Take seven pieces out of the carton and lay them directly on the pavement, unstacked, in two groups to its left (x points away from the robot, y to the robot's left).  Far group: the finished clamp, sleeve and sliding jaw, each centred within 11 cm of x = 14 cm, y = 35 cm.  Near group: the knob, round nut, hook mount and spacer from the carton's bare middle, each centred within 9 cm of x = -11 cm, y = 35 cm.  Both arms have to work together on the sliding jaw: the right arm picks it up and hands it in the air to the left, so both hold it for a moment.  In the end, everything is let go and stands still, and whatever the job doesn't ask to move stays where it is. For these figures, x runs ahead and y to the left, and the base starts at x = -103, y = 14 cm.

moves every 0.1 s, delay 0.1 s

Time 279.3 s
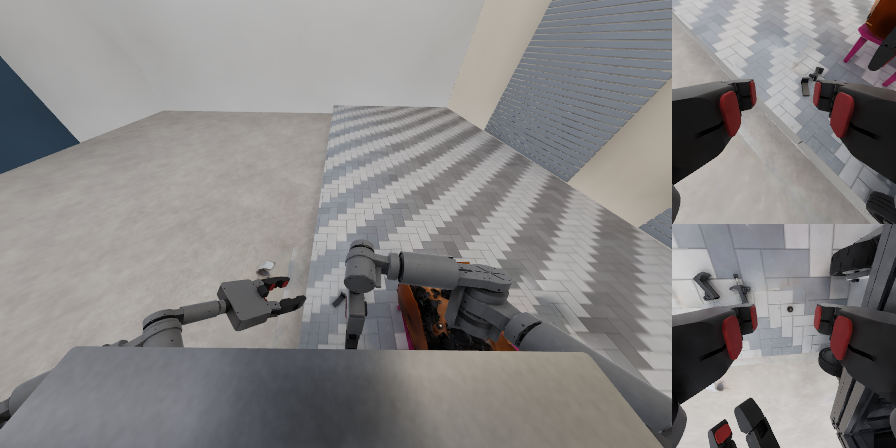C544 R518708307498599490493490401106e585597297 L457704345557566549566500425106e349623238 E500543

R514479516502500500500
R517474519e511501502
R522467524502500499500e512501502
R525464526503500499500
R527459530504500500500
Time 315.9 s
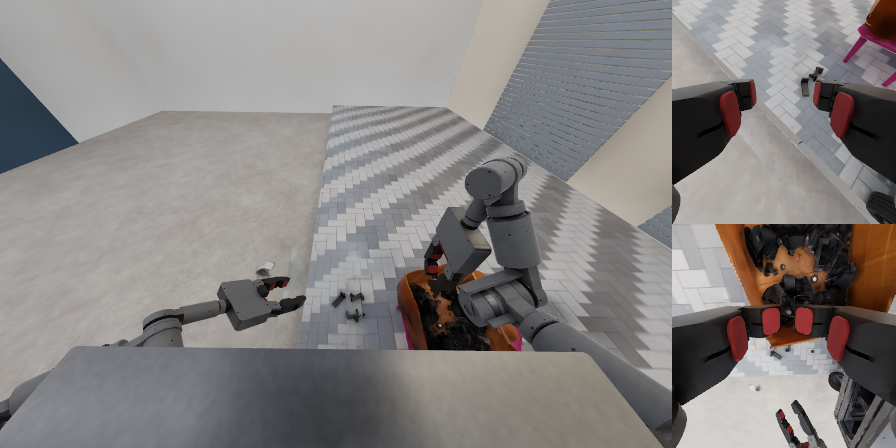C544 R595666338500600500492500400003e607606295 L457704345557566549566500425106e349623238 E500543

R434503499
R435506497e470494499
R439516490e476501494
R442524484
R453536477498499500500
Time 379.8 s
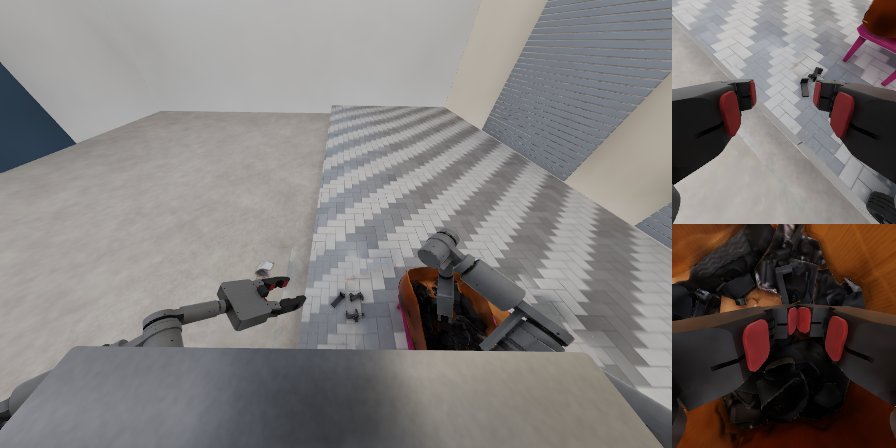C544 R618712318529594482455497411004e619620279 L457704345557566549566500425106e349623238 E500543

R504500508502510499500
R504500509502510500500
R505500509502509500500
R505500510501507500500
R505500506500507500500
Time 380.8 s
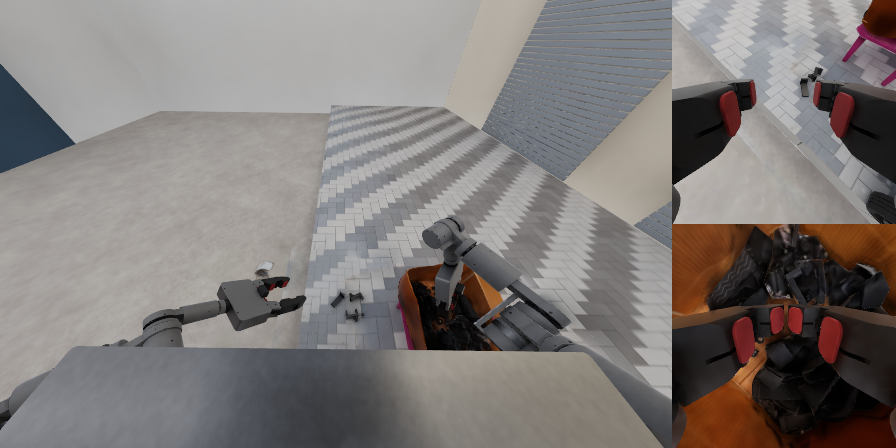C544 R624711324526594477433500426003e618613286 L457704345557566549566500425106e349623238 E500543

R500487500
R500484500500500500505
R500482500
R500485500503490505540
R499490501505481511540
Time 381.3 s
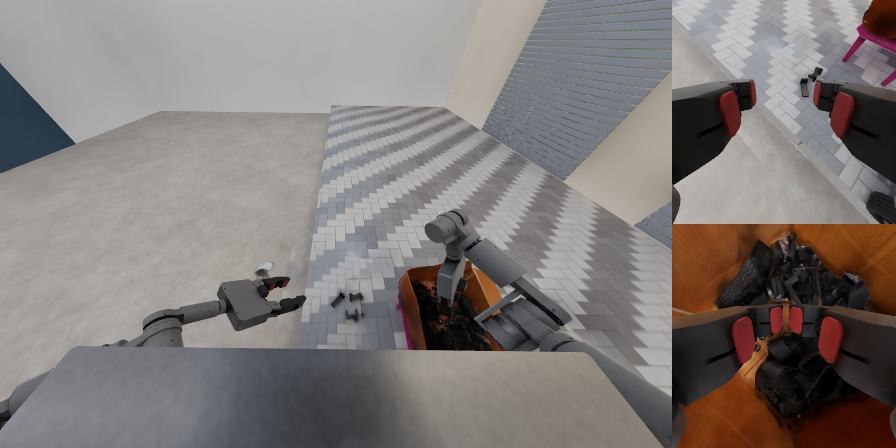C544 R623704325525595479436500423022e620613286 L457704345557566549566500425106e349623238 E500543

R502494497505478512540
R502494498505478512540
R501495498505478512540
R501495499505478513524
R501496499504482510509
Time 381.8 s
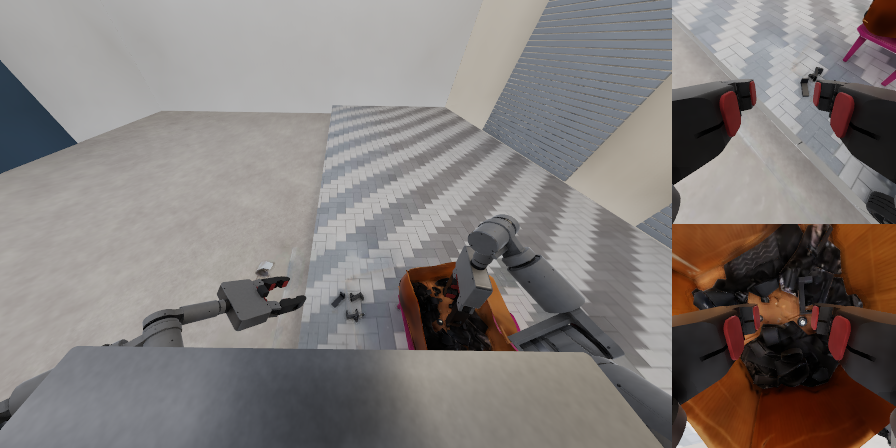C544 R623700325508600495471498404103e636617273 L457704345557566549566500425106e349623238 E500543

R501497499503487507500e515502483
R500499500502494504500
R500499500
hold
hold
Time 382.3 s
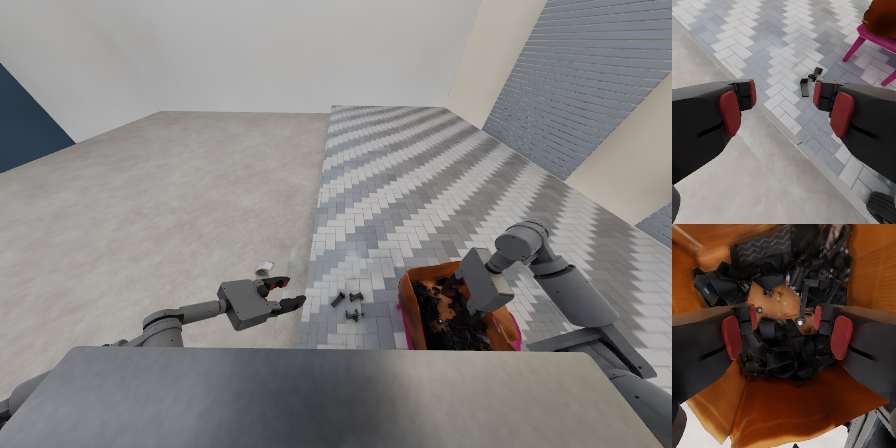C544 R623699325499600500486500401106e643617267 L457704345557566549566500425106e349623238 E500543

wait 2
R499500498499501497460
R497501496499502495460
R495501493498504491460
R494502491497507487460
R493504489497508485500
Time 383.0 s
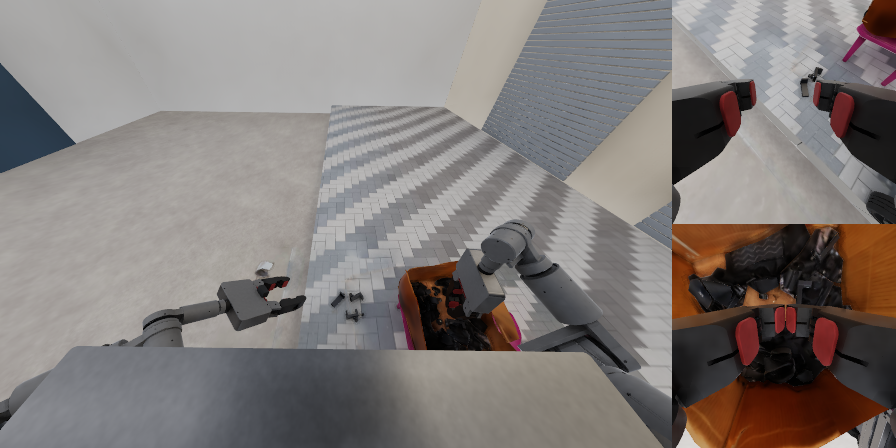C544 R623699323507600498482499402011e639618269 L457704345557566549566500425106e349623238 E500543

R493505488497508484482
R492506489496507484500
R492507490496507485500
R494506493498505490505
R496504496499503493500
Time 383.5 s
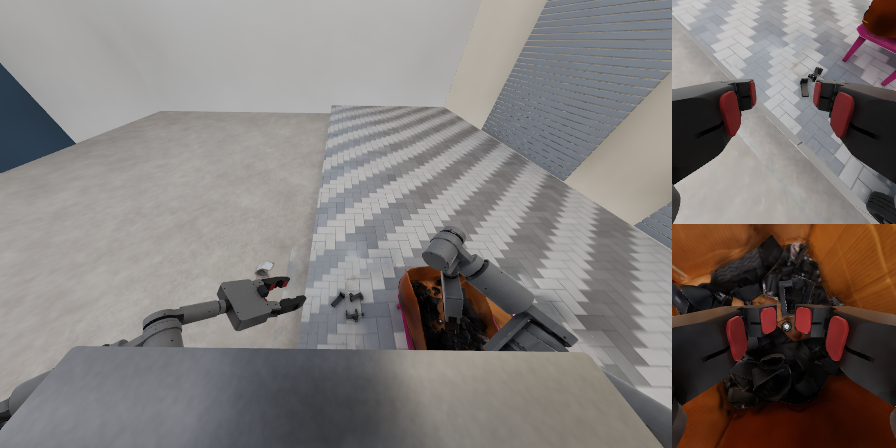C544 R618703316534593487467499405007e620620278 L457704345557566549566500425106e349623238 E500543

R498508498500501497500
R500513499500500499505
R500514499500500500505
R500513500
R500511500e503499500
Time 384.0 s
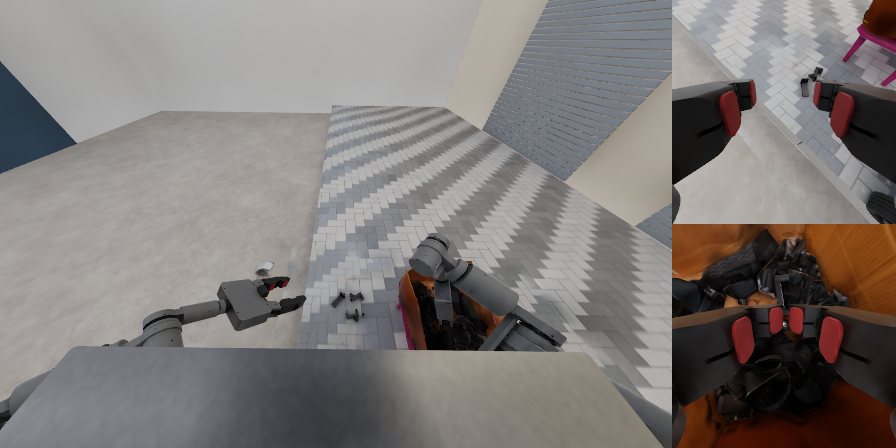C544 R617708315538592486465500406003e616621279 L457704345557566549566500425106e349623238 E500543

R501508500e503498501
R501506500499500500505
R500505500
R500505499
R501505498
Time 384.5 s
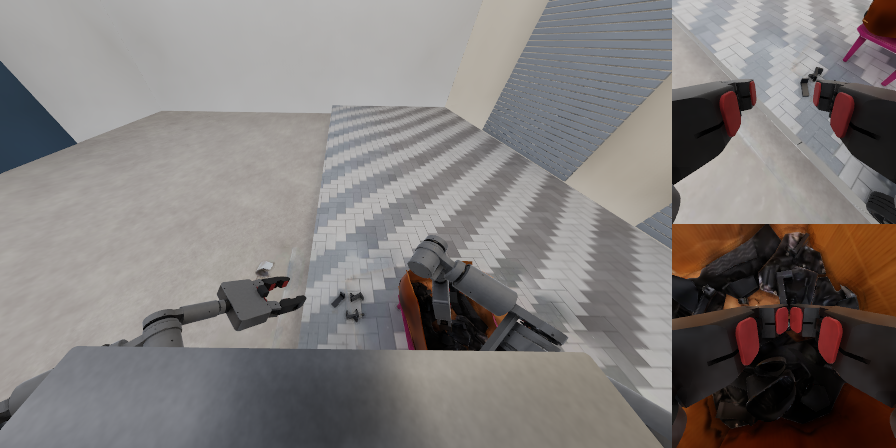C544 R618710316539591486464501407005e616621279 L457704345557566549566500425106e349623238 E500543

R499504499
R500505498
R500503500
R499503500
R499503500
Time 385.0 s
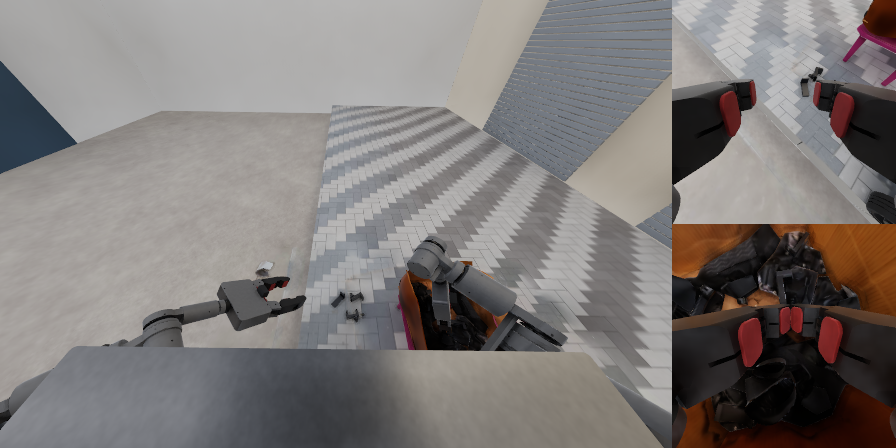C544 R618711316539591486464501407005e616621279 L457704345557566549566500425106e349623238 E500543

R501502498
hold
hold
hold
hold
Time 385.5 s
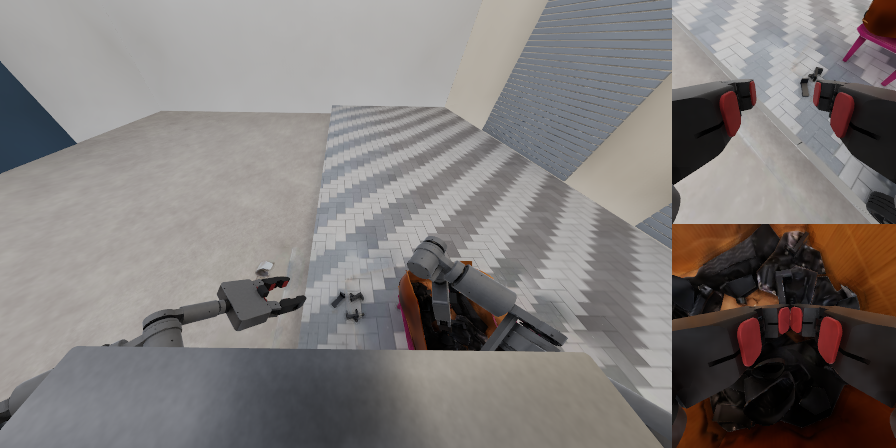C544 R618711316539591486464501407005e617621278 L457704345557566549566500425106e349623238 E500543

R500494500503503505500
R500487500507507509500
R500487501508509510500
R500489500508509510500
R499492501511512514500
R498495501513515517500
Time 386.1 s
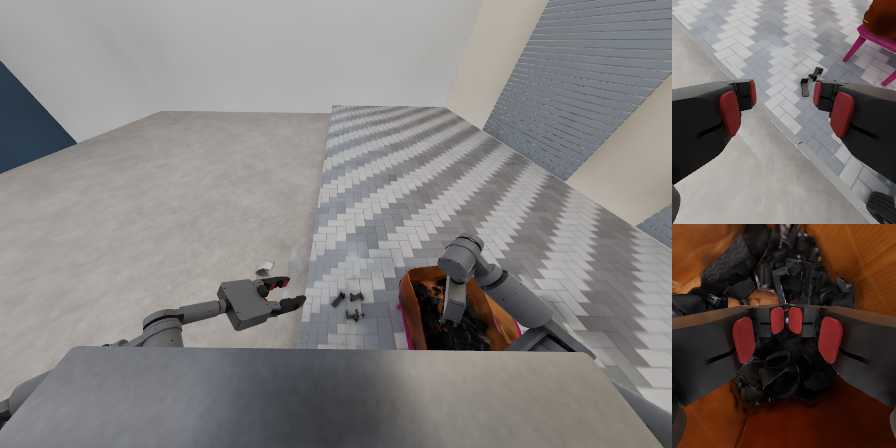C544 R617706317521598495452505412003e627624269 L457704345557566549566500425106e349623238 E500543

R498498501514516518505
R497500502514516519505
R498503502514516518500
R497505502514516518500
R497505501514515518500
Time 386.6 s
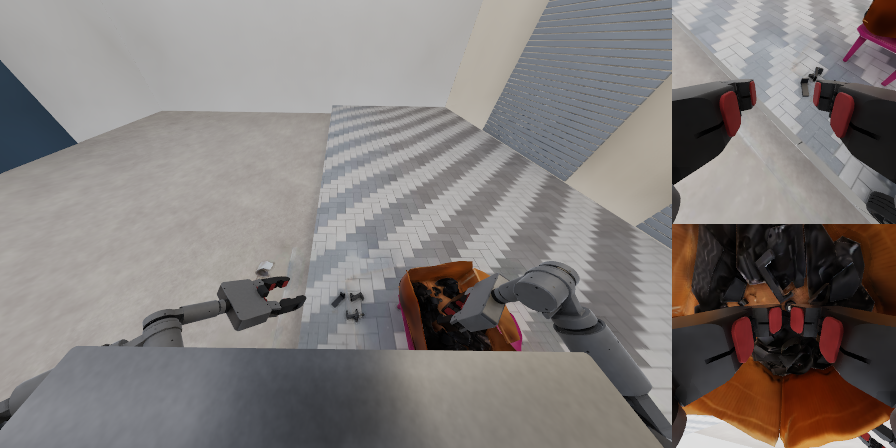C544 R616705318493598517429507430009e641629242 L457704345557566549566500425106e349623238 E500543

R498505501514515518500
R499504499507509511505e486503454
R499502498501503503500e491503488
hold
hold
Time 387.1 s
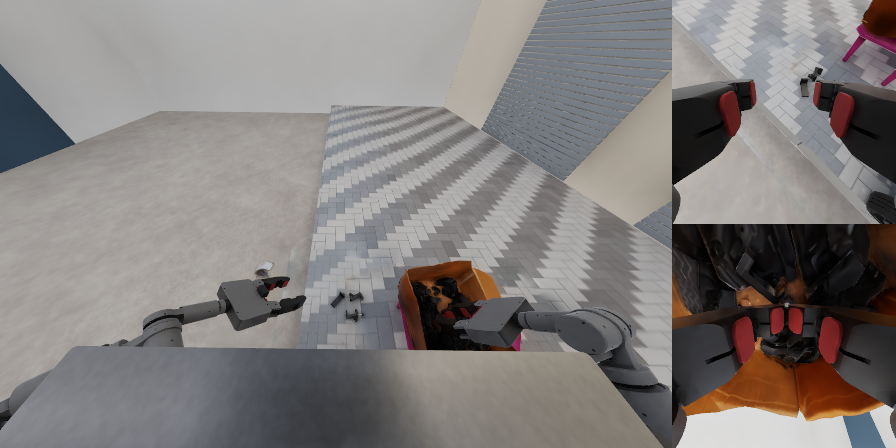C544 R614707318476590536416499446003e638630214 L457704345557566549566500425106e349623238 E500543

R501500500500500500505
R500500500500500500505
hold
hold
hold
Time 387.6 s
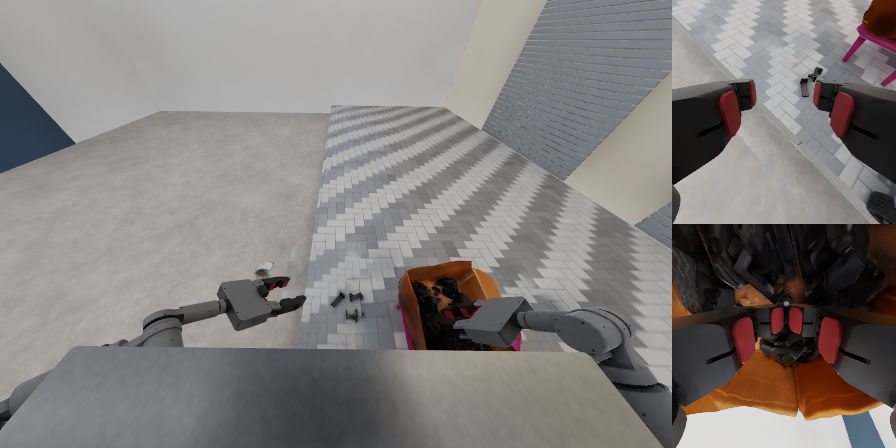C544 R614707318476590536416499446004e638630214 L457704345557566549566500425106e349623238 E500543

R500500500500500500505
R500500500500500500505
R500500500500500500505
hold
hold
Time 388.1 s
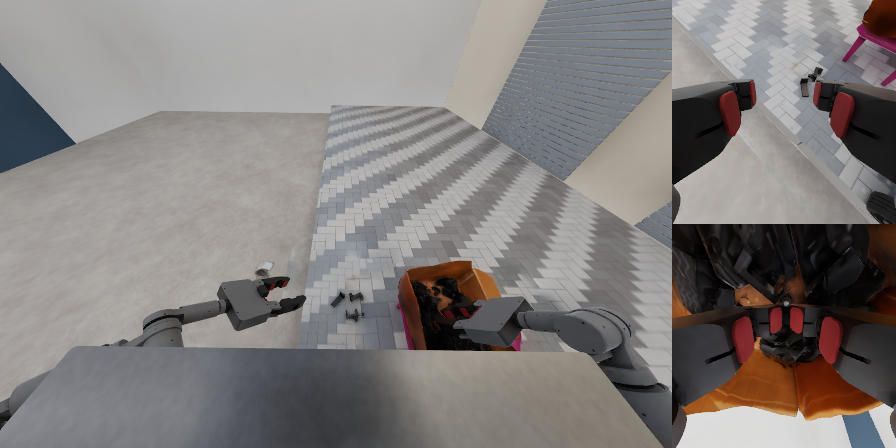C544 R614707318476590536416499446010e638630214 L457704345557566549566500425106e349623238 E500543

hold
hold
R500500500500500500505
R501500500500500500505
hold
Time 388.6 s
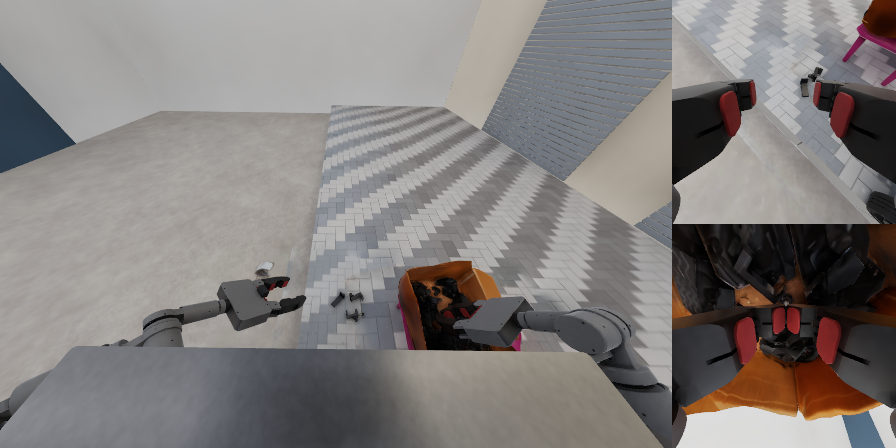C544 R614707318476590536416499446003e638630214 L457704345557566549566500425106e349623238 E500543

hold
hold
R500500500500500500505
R500500500500500500505
hold
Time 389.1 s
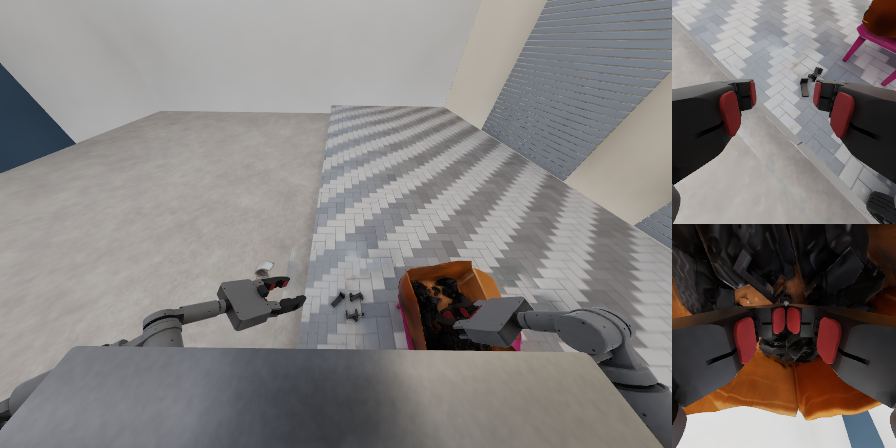C544 R614707318476590536416499446008e638630214 L457704345557566549566500425106e349623238 E500543

hold
hold
hold
R500500500500500500505
R500500500500500500505
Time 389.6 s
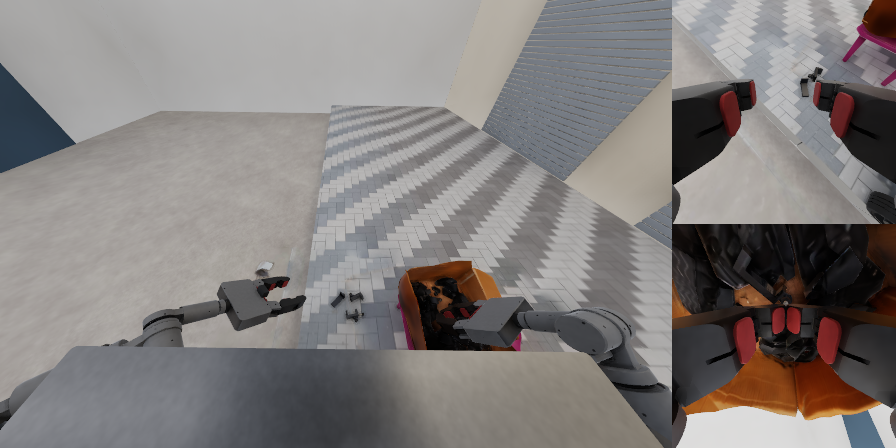C544 R614707318476590536416499446003e638630214 L457704345557566549566500425106e349623238 E500543

hold
hold
hold
R500500500500500500505
R500500500500500500505
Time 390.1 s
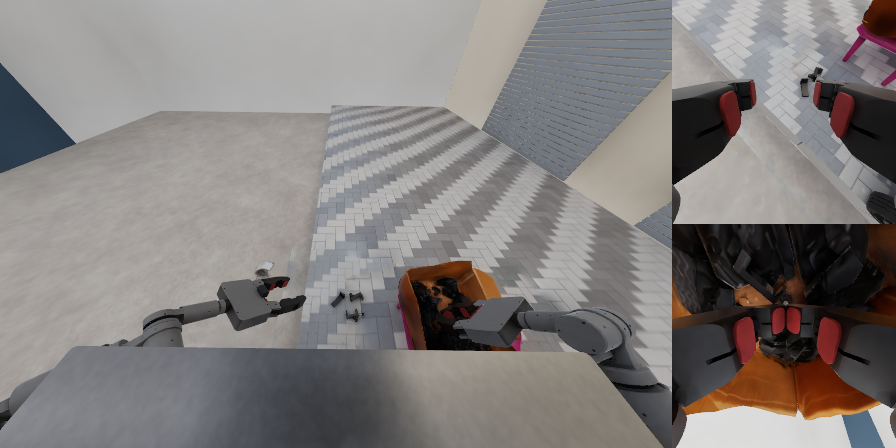C544 R614707318476590536416499446003e638630214 L457704345557566549566500425106e349623238 E500543

R500500500501500500505
hold
hold
hold
R500501500500500500505
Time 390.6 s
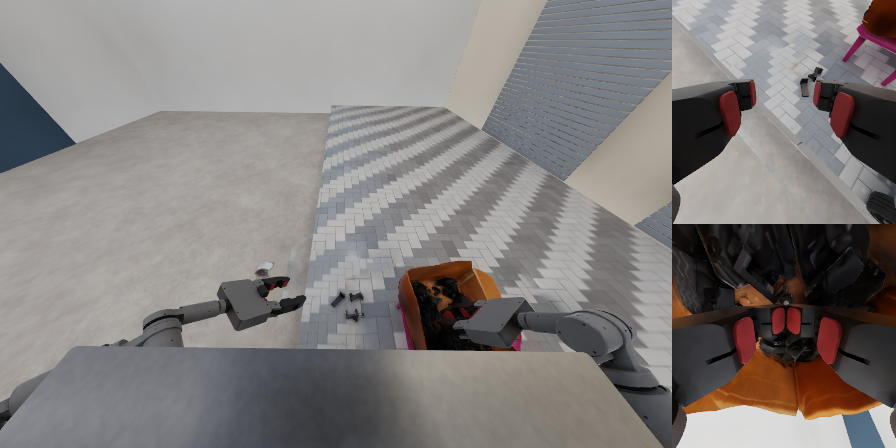C544 R614707318476590536416500446003e638630214 L457704345557566549566500425106e349623238 E500543

R500500500500500500505
hold
hold
hold
R500501500499500500505
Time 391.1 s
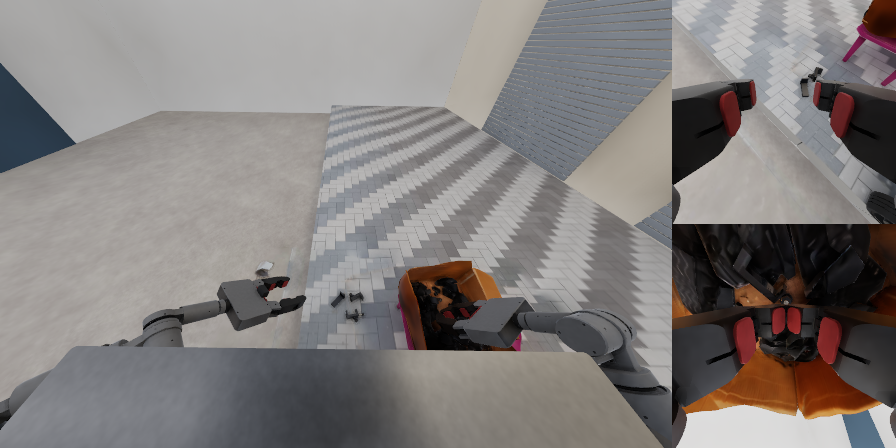C544 R614707318476590536416500446003e638630214 L457704345557566549566500425106e349623238 E500543

R500500500500500500505
hold
hold
hold
hold
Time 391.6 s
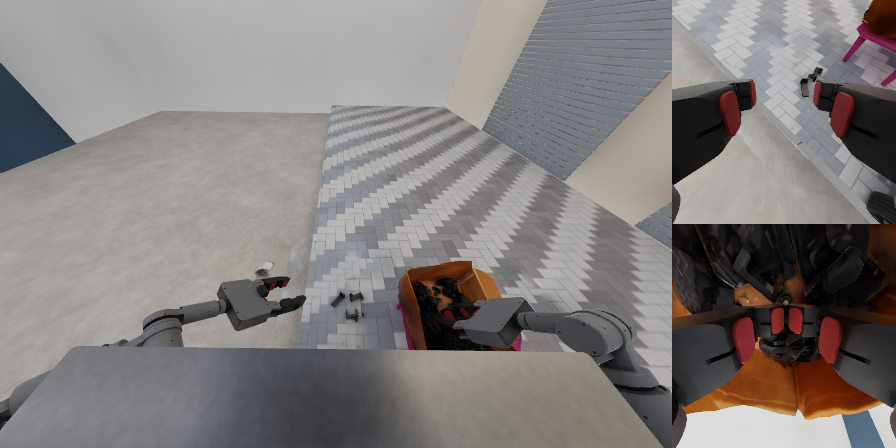C544 R614707318476590536416500446003e638630214 L457704345557566549566500425106e349623238 E500543

hold
R500500500500500500505
R500500500500500500505
R500501500500500500505
R500500500500500500505
hold
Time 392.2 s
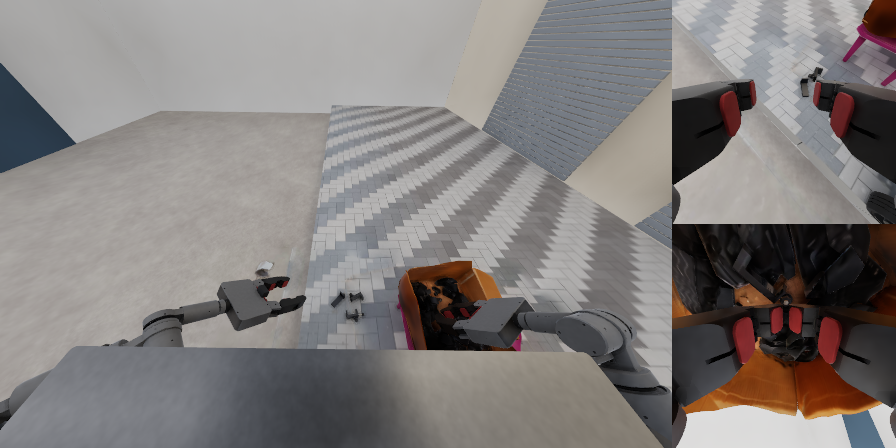C544 R614707318476590536416500446008e638630214 L457704345557566549566500425106e349623238 E500543

hold
hold
hold
R500500500500500500505
R500500500500500500505
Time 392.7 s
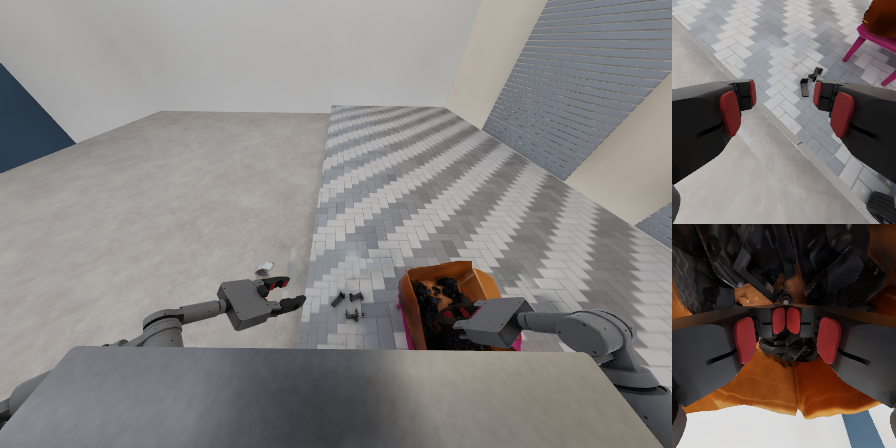C544 R614707318476590536416500446006e638630214 L457704345557566549566500425106e349623238 E500543

hold
hold
R499504501
R497506501500500500505
R498507501500500500505
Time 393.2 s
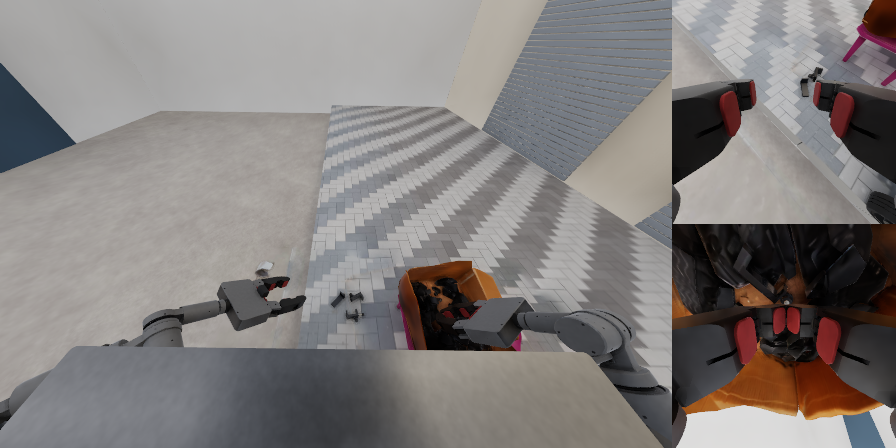C544 R614708319476590537416500446005e638630213 L457704345557566549566500425106e349623238 E500543

R499507500
R500506500
R500506500
R500505500
R500504500
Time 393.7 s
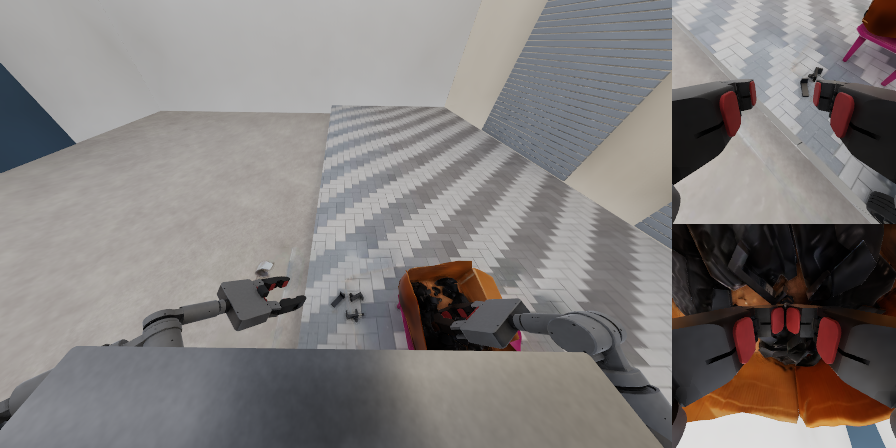C544 R614711319476590537416500446003e637631213 L457704345557566549566500425106e349623238 E500543

R500503500
R500503499500500500505
R499502499500500500505
R499502499
R502501502500497500500
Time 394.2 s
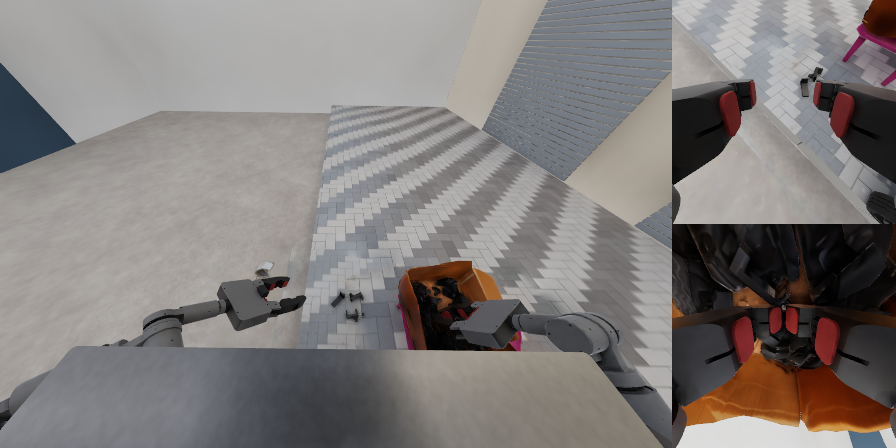C544 R614712320477590537415501447005e636631213 L457704345557566549566500425106e349623238 E500543

R504501503499494500500
R505500504499493499505
R505500503499493499500
R506500504499493500500
R506500504499493500500
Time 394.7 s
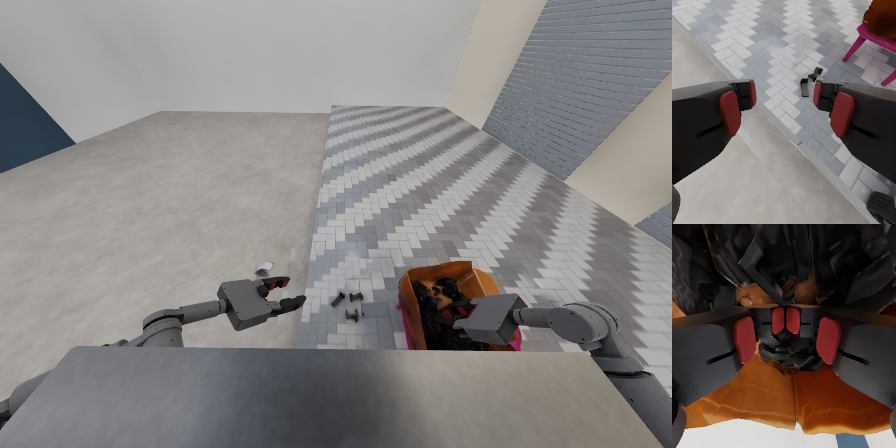C544 R616712321474590533421500438003e641630218 L457704345557566549566500425106e349623238 E500543

R505500505499492499505
R505500505499492498500
R505500505500492498500
R506500506500492499500
R505500506499491499500
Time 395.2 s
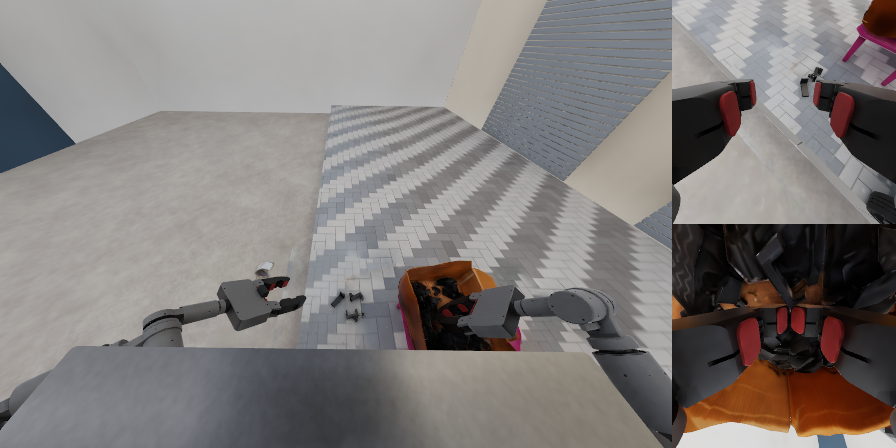C544 R618712323470591528430499428005e646627226 L457704345557566549566500425106e349623238 E500543

R505500506499491498500
R505500507499490498500
R505499507499491498500
R504499508499491498505
R504500507499490498500
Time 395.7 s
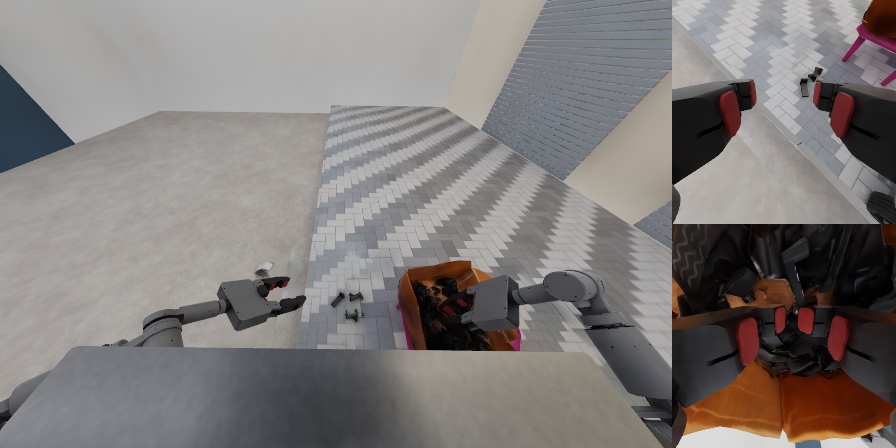C544 R620713325469593520444499417009e649625236 L457704345557566549566500425106e349623238 E500543

R505498508500491497500
R503499507500490497505
R503499506500494499500
R501500503500498500505
hold
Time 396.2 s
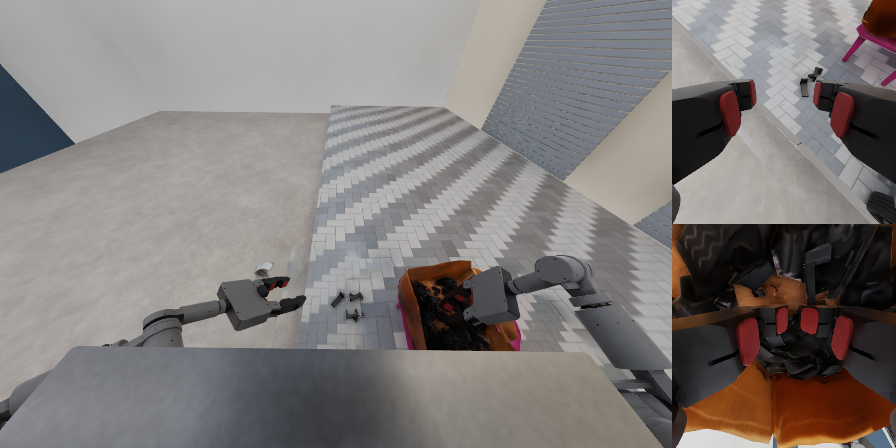C544 R621713327469594514456499410005e650622245 L457704345557566549566500425106e349623238 E500543

R501500502
R502500502500501499505
hold
R501500501500500500505
R501500501501500500505
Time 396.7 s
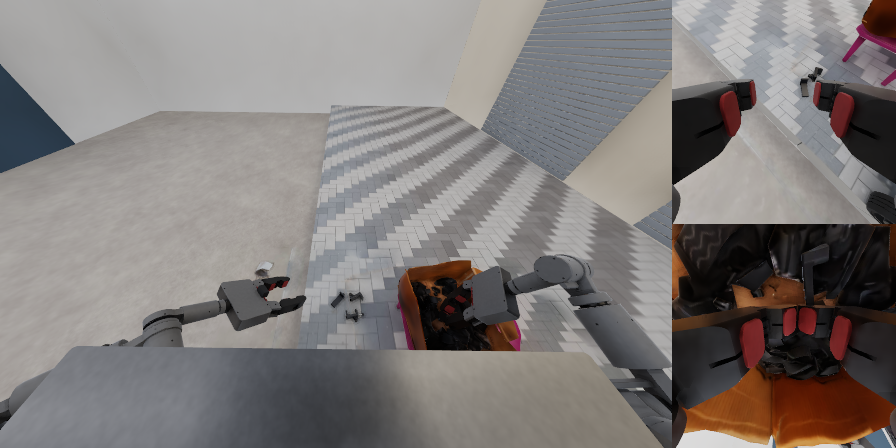C544 R621713327470594514456499410007e650622245 L457704345557566549566500425106e349623238 E500543

R505500501
R502500501500500500505e497502501
Re496502503
hold
R502500502501501499505
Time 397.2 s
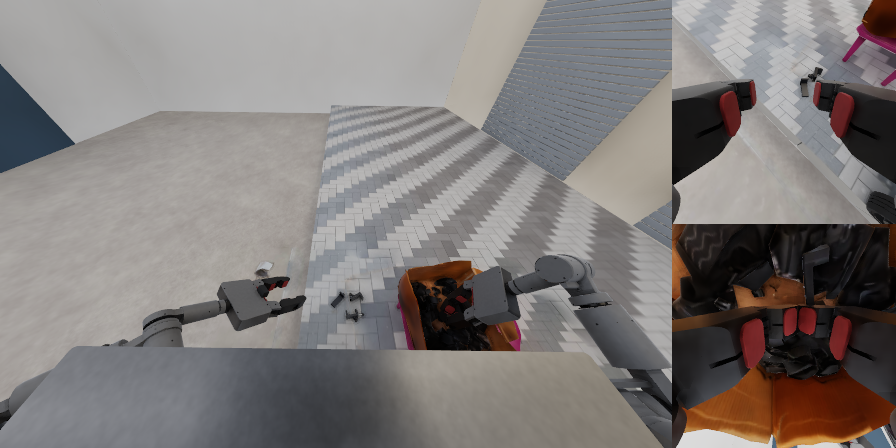C544 R621712327469594514456499410003e649623245 L457704345557566549566500425106e349623238 E500543

hold
R501500501500500500505
R500500501500500500505
hold
R501500502500500500505
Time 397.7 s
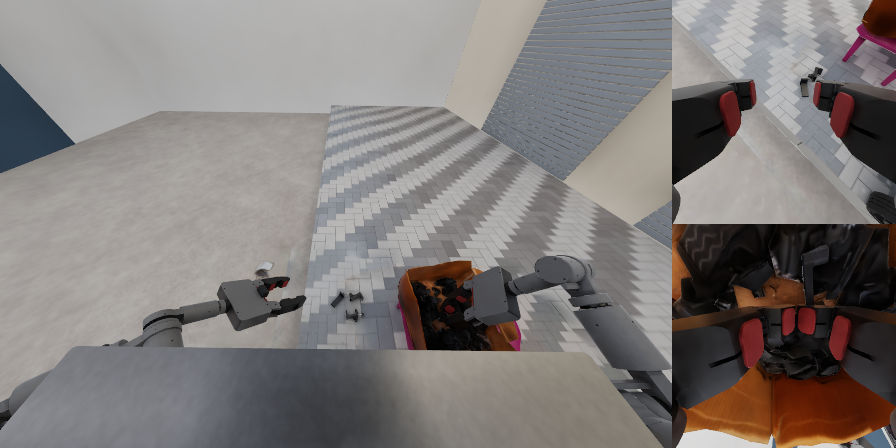C544 R621712327470594514456499410003e649623245 L457704345557566549566500425106e349623238 E500543

R501500501500500500505
hold
R501500502500501500505
R500500501500500500505
hold
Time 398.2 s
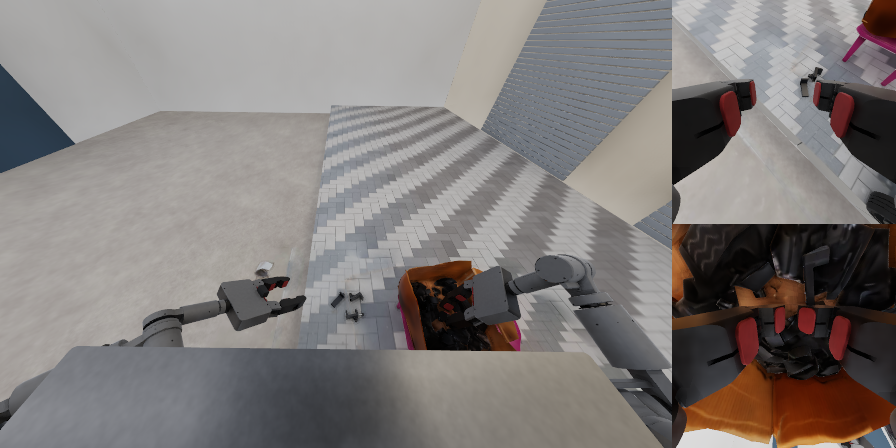C544 R621712327470594514456499410007e649623245 L457704345557566549566500425106e349623238 E500543

hold
R501500501500501500505
hold
hold
R501500502501500500505
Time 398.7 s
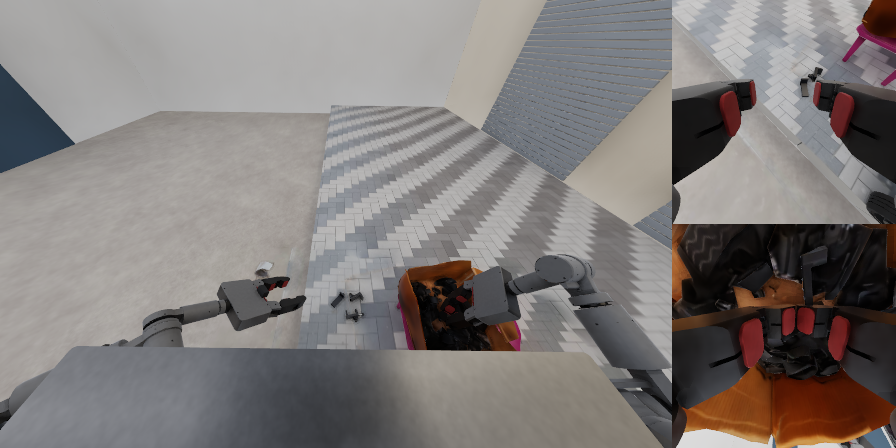C544 R622712327470594514456499410007e649623245 L457704345557566549566500425106e349623238 E500543

hold
R500500500500500500505
R500500500500500500505
hold
hold
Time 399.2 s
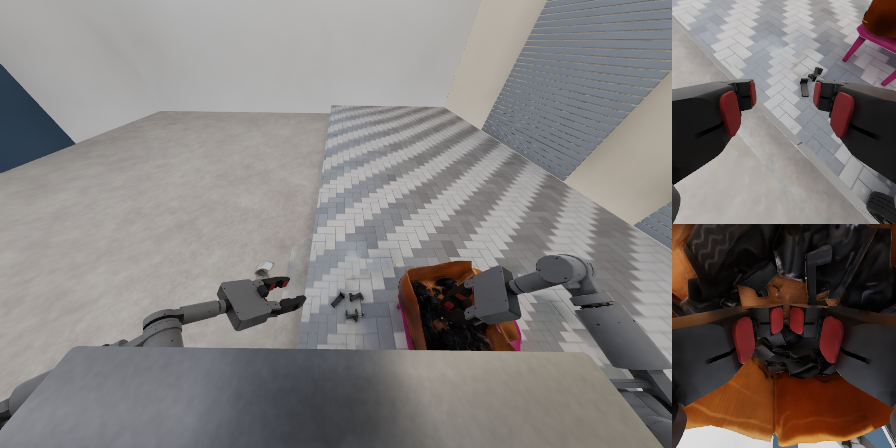C544 R622712328470594515455500410004e650623245 L457704345557566549566500425106e349623238 E500543

hold
hold
R500500500500500500505
hold
hold
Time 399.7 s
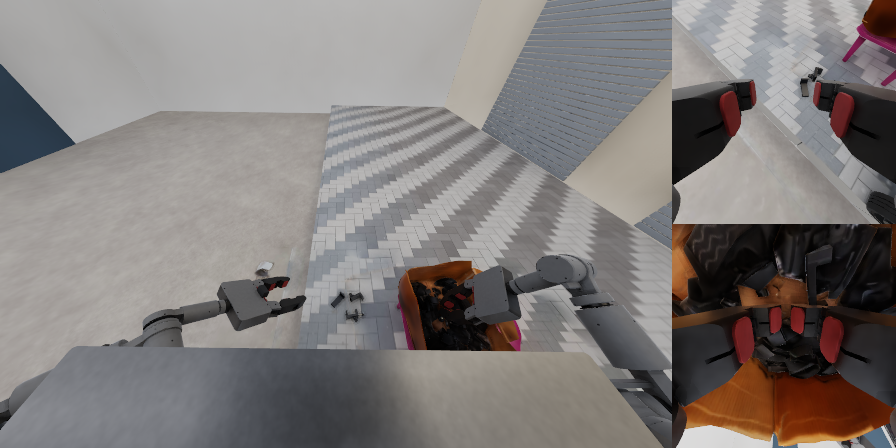C544 R622712328470594515456500410010e650623245 L457704345557566549566500425106e349623238 E500543

hold
hold
R500500500500500500505
R500500500500500500505
R500500500500500500505
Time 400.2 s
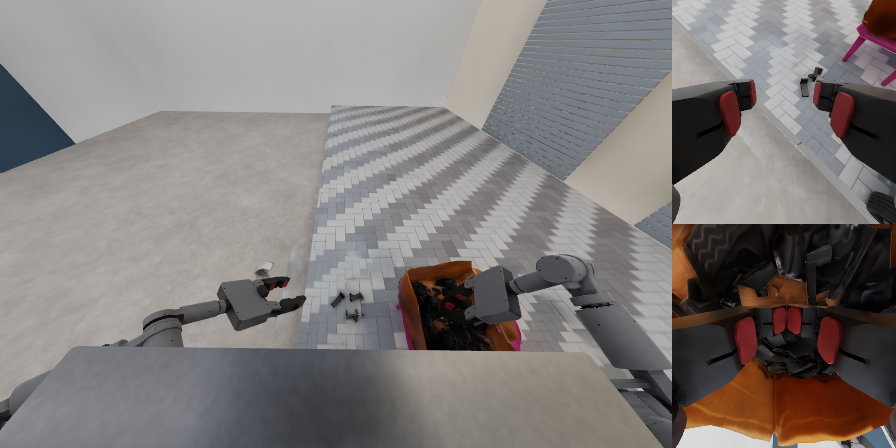C544 R622712328470594515456500410007e650623245 L457704345557566549566500425106e349623238 E500543

hold
hold
hold
hold
R500500500500500500505
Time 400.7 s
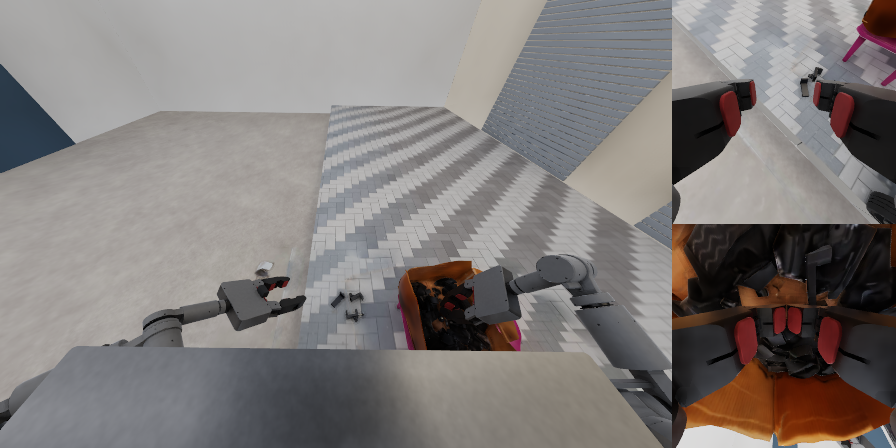C544 R622712328470594515456500410003e650623245 L457704345557566549566500425106e349623238 E500543

R500501500500500500505
hold
hold
hold
hold
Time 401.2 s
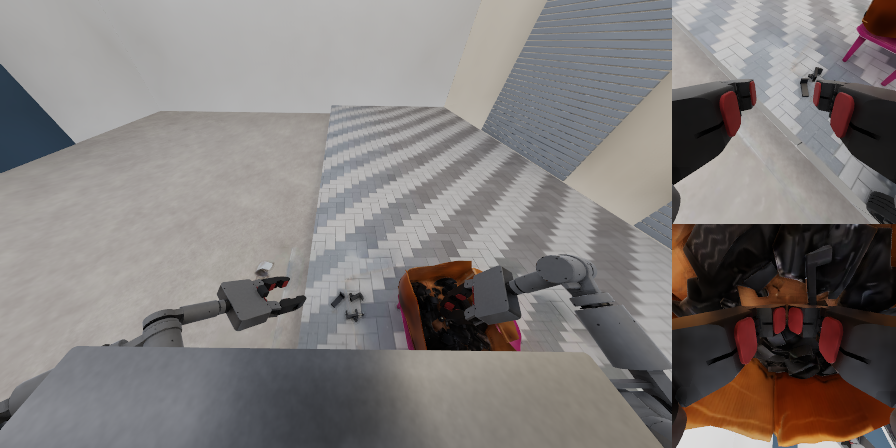C544 R622712328470594515456500410003e650623245 L457704345557566549566500425106e349623238 E500543

R500500500500500500505
R500500500500500500505
R500500500500500500505
hold
hold
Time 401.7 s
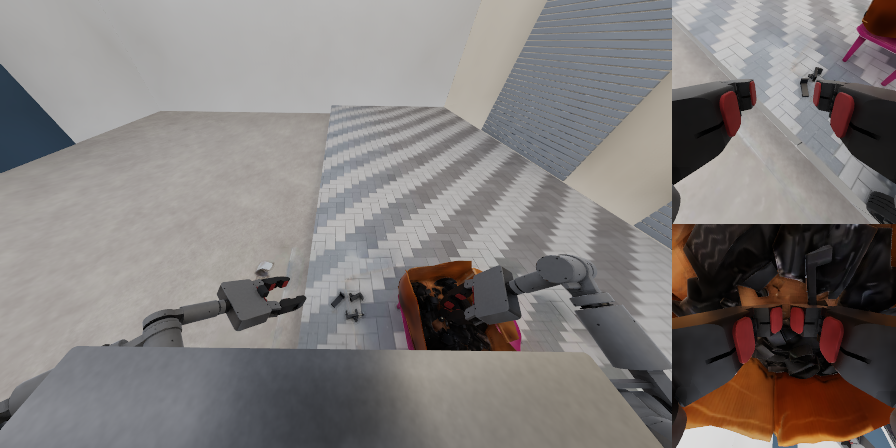C544 R622712328470594515456500410006e650623245 L457704345557566549566500425106e349623238 E500543

hold
hold
R500500500500500500505
R500500500500500500505
hold
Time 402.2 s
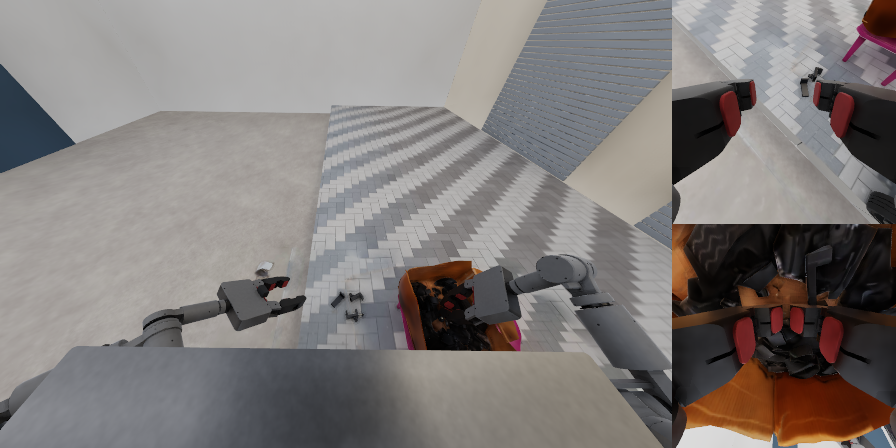C544 R622712328470594515456500410009e650623245 L457704345557566549566500425106e349623238 E500543

R500498500
R500496500
R500491500
R500487500500500500505
R500484500500500500505
